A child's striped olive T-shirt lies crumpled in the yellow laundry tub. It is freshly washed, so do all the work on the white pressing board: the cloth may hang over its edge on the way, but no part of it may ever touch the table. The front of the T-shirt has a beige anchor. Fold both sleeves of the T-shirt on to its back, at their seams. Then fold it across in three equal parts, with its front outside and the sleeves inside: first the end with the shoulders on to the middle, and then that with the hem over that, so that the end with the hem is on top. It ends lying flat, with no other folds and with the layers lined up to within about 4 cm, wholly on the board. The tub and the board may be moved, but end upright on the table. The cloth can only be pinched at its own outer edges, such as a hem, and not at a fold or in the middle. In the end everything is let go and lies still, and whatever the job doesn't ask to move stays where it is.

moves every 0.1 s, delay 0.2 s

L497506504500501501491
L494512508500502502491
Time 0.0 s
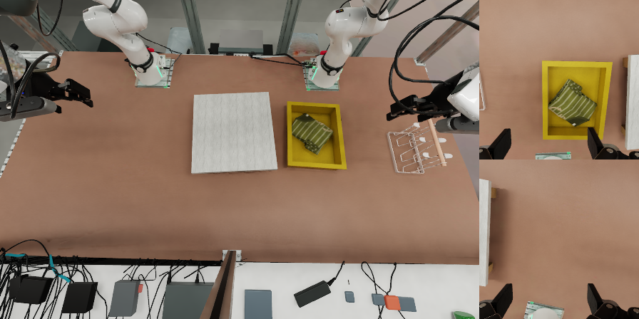C571 R378623331497599514403501477088e366568438 L617621323499599515400498503087e625571428

L487527519499504504483
L480540529499507505491
L473554544498509507483
L469564557498511509490
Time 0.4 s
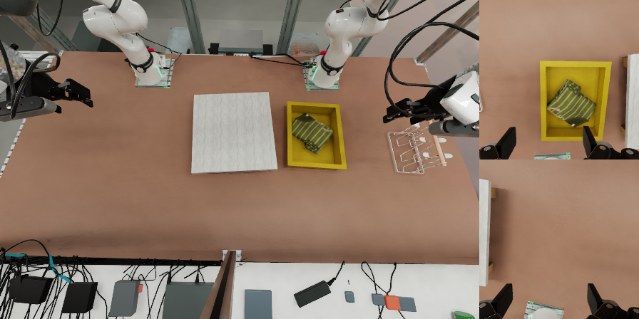C571 R378623331497599514403501477088e366568438 L615625323497599516400497505075e625571429

L467570564498512510483
L467573568498512510491
L469574567497512509484
L469575564497512509492
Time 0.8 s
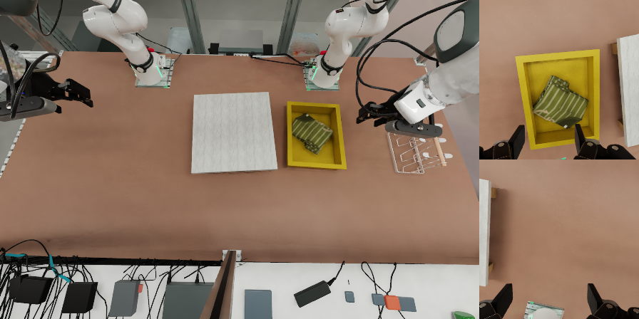C571 R378623331497599514403501477088e366568438 L605644334490598517402488515057e624567440

L470576560497511509485
L471576557498511509492
L472576554498510509485
L472575552498510509492
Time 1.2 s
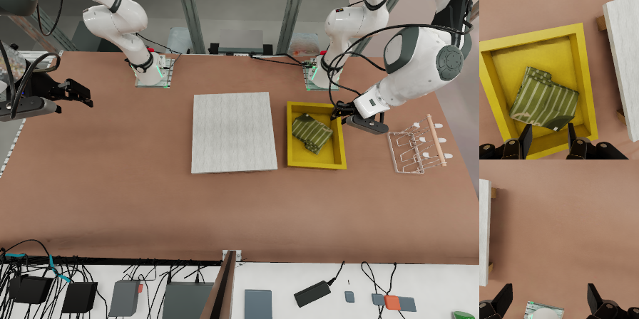C571 R378623331497599514403501477088e366568438 L595668350484597518406479526042e622565451

L473571549498510509490
L474568546498510508500
L478558538498508507500
L480550531499507506500
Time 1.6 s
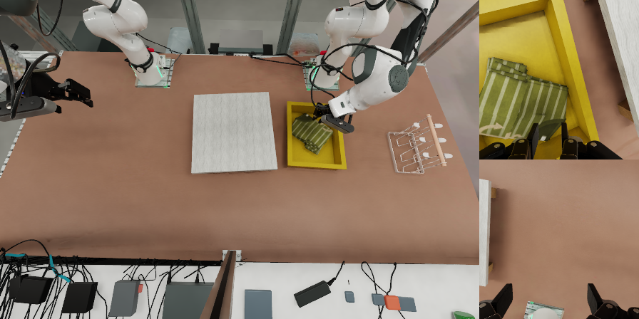C571 R378623331497599514403501477088e366568438 L587691365477595520411471535029e622565452

L487532519499505504500
L492517509499503503500
L496505502
L497500499
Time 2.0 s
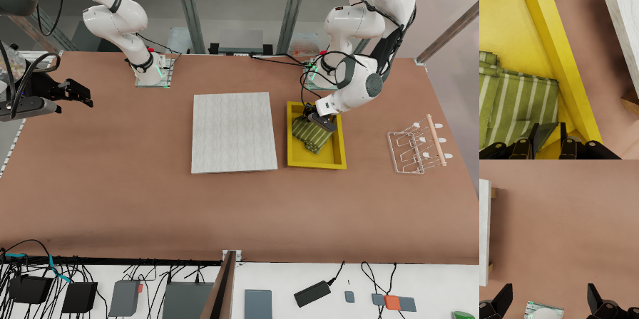C571 R378623331497599514403501477088e366568438 L582706374474594522414467540028e620566449

L497498499
L497498499
L498499500
L499499501
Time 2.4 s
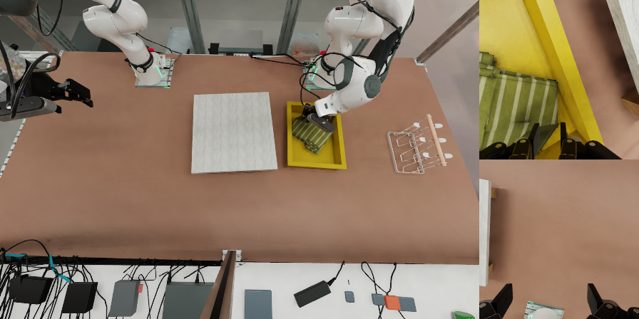C571 R378623331497599514403501477088e366568438 L581707374473594521415467541028e620566447

hold
L500499502
L500499502
L501499502
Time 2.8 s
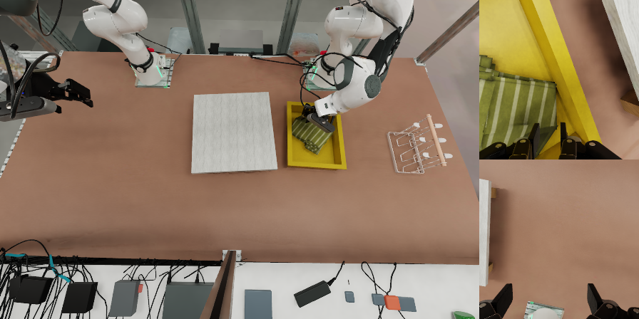C571 R378623331497599514403501477088e366568438 L581707374472594521416466541028e620566448

L501499501
L501499501
L501498501
L501498501
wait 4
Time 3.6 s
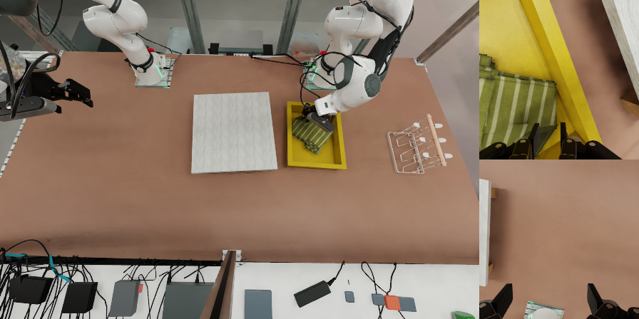C571 R378623331497599514403501477088e366568438 L581706374473594520416466542028e620566448

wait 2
L497509503499500499500
L495518506498499498500
L491534512495499497500
L488548516494498497500
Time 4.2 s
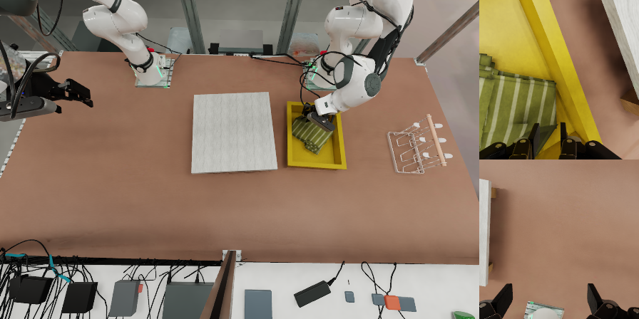C571 R378623331497599514403501477088e366568438 L581707375473594520415467542028e620566448

L489547515496499497500
L491541512498500497500
L492533506
L492528501
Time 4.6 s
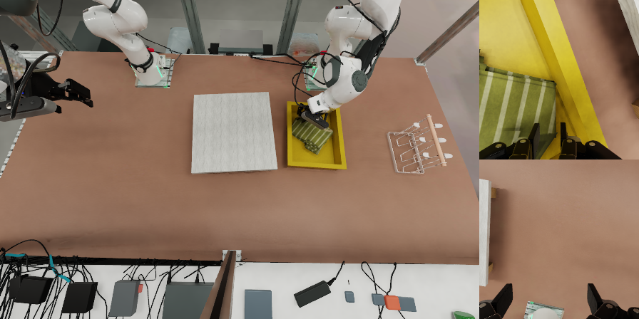C571 R378623331497599514403501477088e366568438 L578717379475596513414472542028e618566446

L492524500
L492522500
L492516499
L492512498
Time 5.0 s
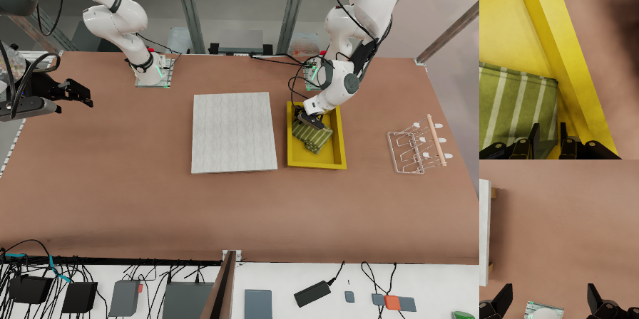C571 R378623331497599514403501477088e366568438 L578723381476596512413473541028e616568441

L492508497
L492506496
L492506496
L492506496
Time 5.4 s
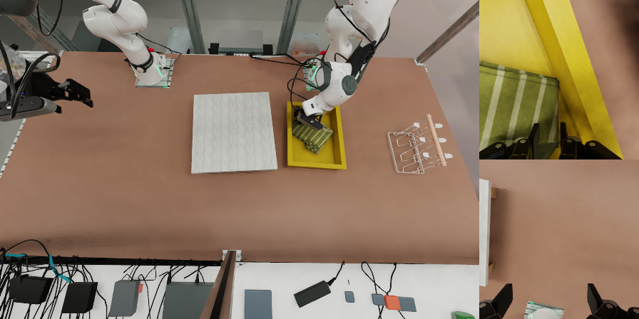C571 R378623331497599514403501477088e366568438 L578725382477596513413473542028e615568438

L493506497500501501472
L495506497500500500472
L498504498500500500472
L500502499500500500487
L501499499500500500489
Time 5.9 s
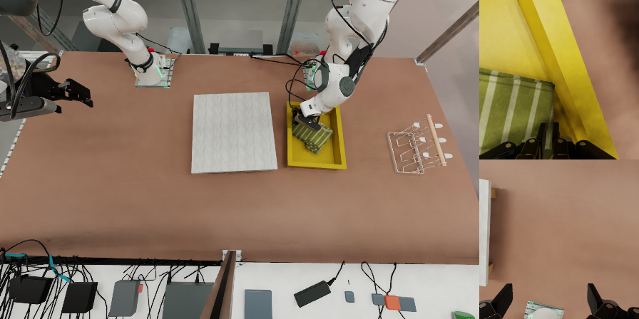C571 R378623331497599514403501477088e366568438 L575727381476596513414473542011e615569436

L502498499500500500489
L502497500500500500489
L503498500
L503498501
L502498501
L501498501
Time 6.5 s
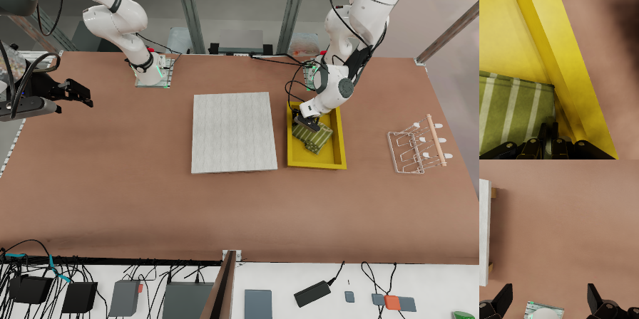C571 R378623331497599514403501477088e366568438 L575727380476596513413473542010e614570435

L501498502
L500498502
L501498502
L501498502
L501498502
L501498502
L501498501
L501498501
L501499501
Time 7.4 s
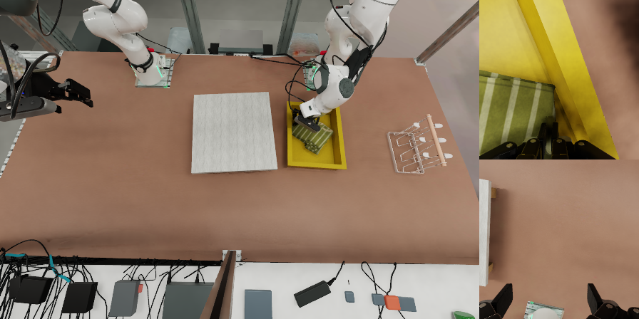C571 R378623331497599514403501477088e366568438 L575727380476596513414473542010e615570435

L502500501
L502501501
L502501501
hold
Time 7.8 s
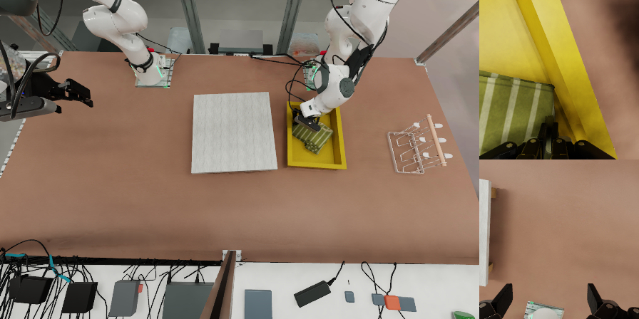C571 R378623331497599514403501477088e366568438 L575727380476596513414472542010e615569436

hold
L500500500499500500518
L500500500499500500518
L500500500499500500518
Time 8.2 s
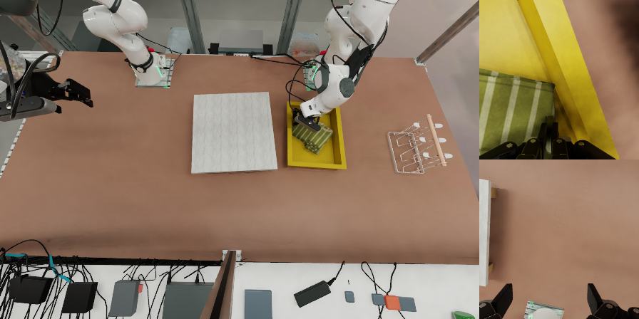C571 R378623331497599514403501477088e366568438 L576727381476596513414473542010e615569436

L500500499499499500509
hold
hold
hold
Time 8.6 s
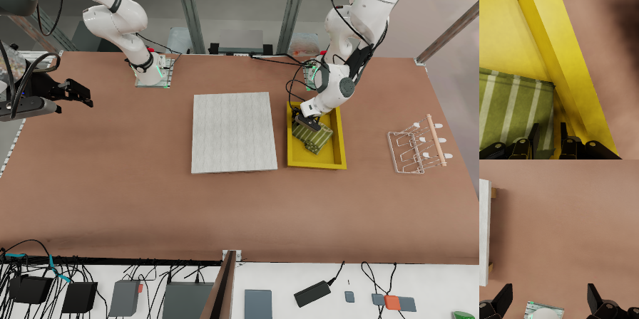C571 R378623331497599514403501477088e366568438 L576727381476596513414473542028e615569436

hold
hold
hold
hold
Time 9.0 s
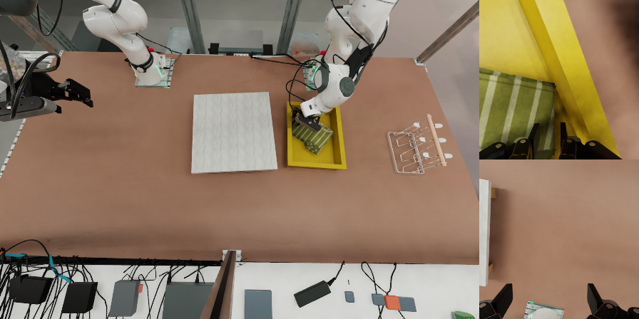C571 R378623331497599514403501477088e366568438 L576727381476596512414473543027e615569436

L498501500
L498502500
L498503501
L498504501
L499504501
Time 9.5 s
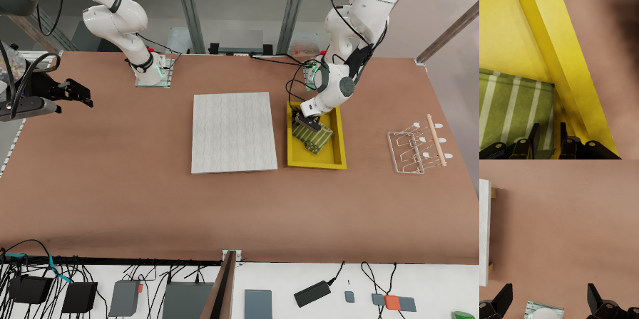C571 R378623331497599514403501477088e366568438 L576727381476596512413473542027e615569436

L499504500
L499504500
L499504500
L499504500501501500472
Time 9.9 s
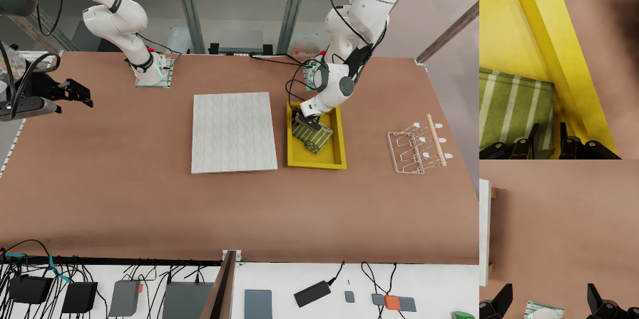C571 R378623331497599514403501477088e366568438 L576727381476596512413473542027e615569436

L499504500501501500472
L499504500501501500473
L499503500501501500488
L499503499501501500489
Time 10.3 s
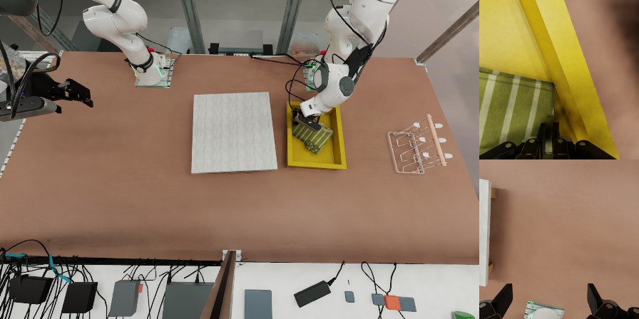C571 R378623331497599514403501477088e366568438 L576727381476596512413473542011e615569436

L498502498500501500489
L498501497
L498500497
L499500498
